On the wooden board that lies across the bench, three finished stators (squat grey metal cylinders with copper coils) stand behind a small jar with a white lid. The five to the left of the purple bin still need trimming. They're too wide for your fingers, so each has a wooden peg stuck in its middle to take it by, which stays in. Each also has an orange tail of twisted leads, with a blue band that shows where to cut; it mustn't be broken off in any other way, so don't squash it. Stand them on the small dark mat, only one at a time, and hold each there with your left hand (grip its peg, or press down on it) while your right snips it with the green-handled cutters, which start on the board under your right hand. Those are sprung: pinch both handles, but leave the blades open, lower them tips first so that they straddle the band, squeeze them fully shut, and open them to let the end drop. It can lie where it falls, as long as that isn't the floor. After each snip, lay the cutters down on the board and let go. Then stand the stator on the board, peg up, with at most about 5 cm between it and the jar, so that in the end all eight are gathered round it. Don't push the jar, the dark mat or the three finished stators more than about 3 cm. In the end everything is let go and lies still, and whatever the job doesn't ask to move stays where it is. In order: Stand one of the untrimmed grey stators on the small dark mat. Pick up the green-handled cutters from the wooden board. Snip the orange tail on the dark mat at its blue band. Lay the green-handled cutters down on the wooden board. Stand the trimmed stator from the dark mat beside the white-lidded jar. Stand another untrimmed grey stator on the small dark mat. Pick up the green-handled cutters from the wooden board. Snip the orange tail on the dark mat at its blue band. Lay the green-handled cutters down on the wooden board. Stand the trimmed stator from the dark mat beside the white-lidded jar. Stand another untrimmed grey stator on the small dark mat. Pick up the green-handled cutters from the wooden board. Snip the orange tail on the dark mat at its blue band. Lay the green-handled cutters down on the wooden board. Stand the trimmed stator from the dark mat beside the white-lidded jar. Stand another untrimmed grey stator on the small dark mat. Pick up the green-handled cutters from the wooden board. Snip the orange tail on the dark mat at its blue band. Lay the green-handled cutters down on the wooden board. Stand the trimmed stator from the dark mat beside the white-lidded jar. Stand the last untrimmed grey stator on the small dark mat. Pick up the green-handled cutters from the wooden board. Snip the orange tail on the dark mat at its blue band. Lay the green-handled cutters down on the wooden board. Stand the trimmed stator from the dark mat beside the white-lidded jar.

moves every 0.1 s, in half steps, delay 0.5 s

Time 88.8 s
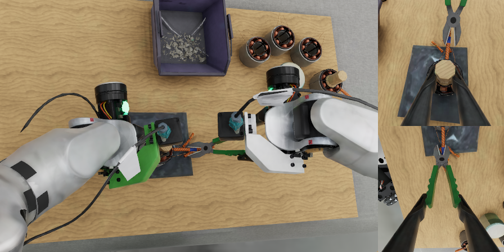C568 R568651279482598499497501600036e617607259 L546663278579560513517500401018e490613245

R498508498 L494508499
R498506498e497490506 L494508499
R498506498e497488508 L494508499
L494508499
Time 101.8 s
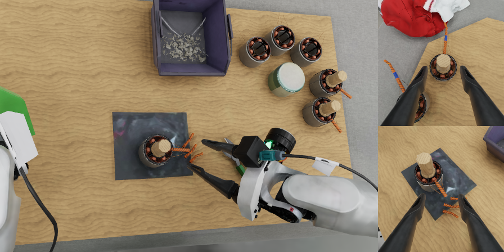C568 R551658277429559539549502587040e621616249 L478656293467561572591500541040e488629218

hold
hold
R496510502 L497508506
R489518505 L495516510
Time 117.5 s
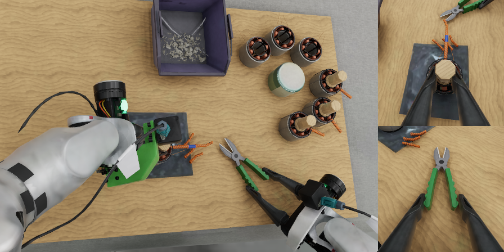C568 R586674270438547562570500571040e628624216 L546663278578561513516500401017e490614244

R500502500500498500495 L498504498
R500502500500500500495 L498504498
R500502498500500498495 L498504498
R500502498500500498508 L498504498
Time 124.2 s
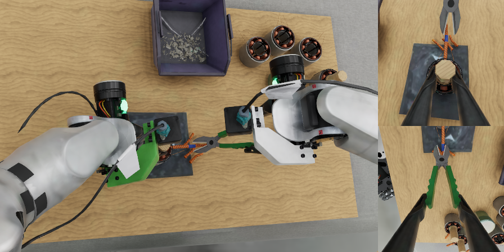C568 R568648281482598498490500600036e617601262 L546663278578561513516500401017e490614244

R498508498
R498508500
R498506500e496494504
R500506498e498492504
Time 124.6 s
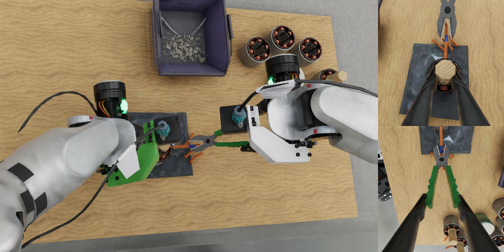C568 R567650281482598498490500600036e616602262 L546663278578561513516500401017e490614244

R500504500
R500506500
R498506500
R498508498
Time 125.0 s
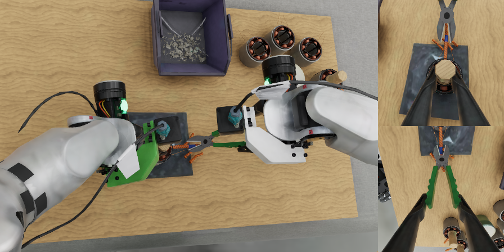C568 R567651281482598498490500600036e616602262 L546663278578561513516500401017e490614244

R500508500
R500508500
R500506498
R498506498
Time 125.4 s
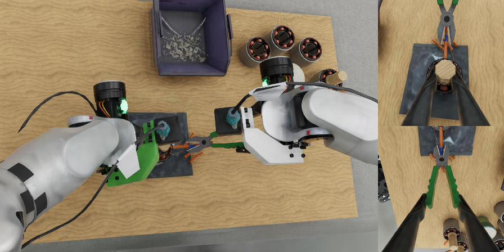C568 R567652281482598498490500599036e615602262 L546663278578561513516500401017e490614244

R500506498
R500504498
hold
hold
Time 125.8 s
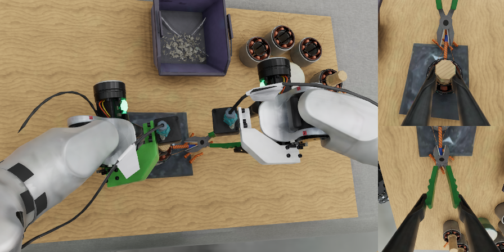C568 R567653281482598498490500600036e615602262 L546663278578561513516500401017e490614244

hold
hold
hold
hold
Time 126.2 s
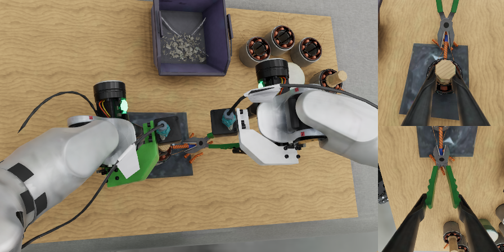C568 R566654281482598498490500600036e614603262 L546663278578561513516500401017e490614244

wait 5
R500500500500500498490
hold
R500498500500500500467
R500498500500500500470
R500498500500500500483
R500500500500500500487
R500500500502500500487
R500500500500500500487
hold
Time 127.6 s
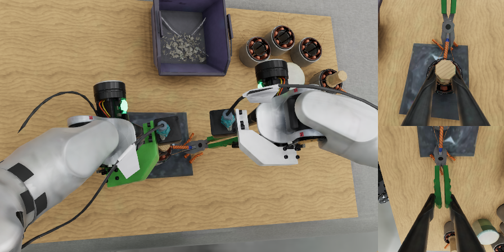C568 R566654281483598498490501600016e614603262 L546663278578561513516500401017e490614244

hold
hold
hold
hold
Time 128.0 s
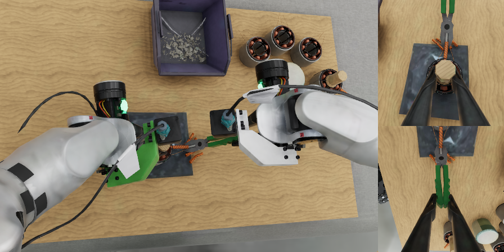C568 R566654281483598498490500600014e614603262 L546663278578561513516500401017e490614244

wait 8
R502498500500500500517
R504494500500500500517
R504494500500500500512
R504494502
R512496499501506508500
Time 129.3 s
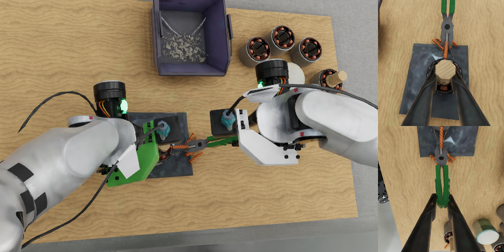C568 R566654281483598498490501600014e614603262 L546663278578561513516500401017e490614244

R520496496501514514500
R527504494499518516500
R526508496498518518500
R525510494500518518500
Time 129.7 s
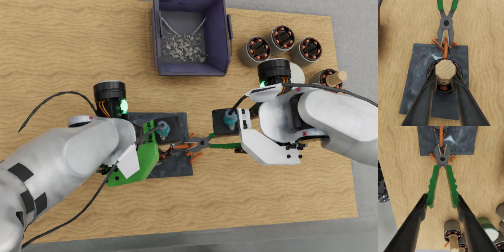C568 R567653281483598498490501600034e616602261 L546663278578561513516500401017e490614244

R523512492501518516500 Le501490508
R523514490500518518500 Le501490508
R521514490502520518500
R521514488502520518500
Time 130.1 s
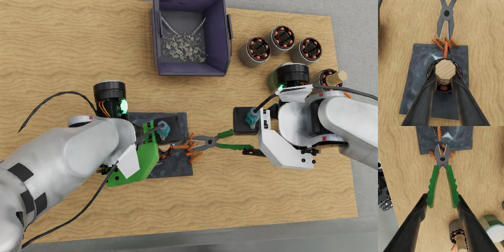C568 R571653281472596500500500600034e621602259 L546663278578561513516500401017e490613245

R519514488502520518500
R519516488504520518500
R517518488504520520500
R515518485504520518500
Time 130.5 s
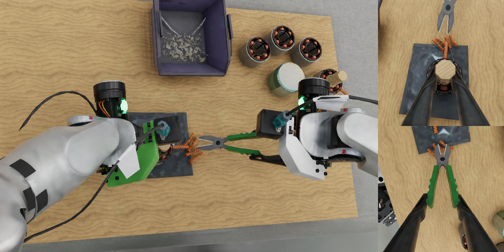C568 R576656279458591507515500599034e629603252 L546663278578561513516500401017e490612245

R515518485506522519500
R513520485506520519500
R513522485507520517500
R513522485509520517500
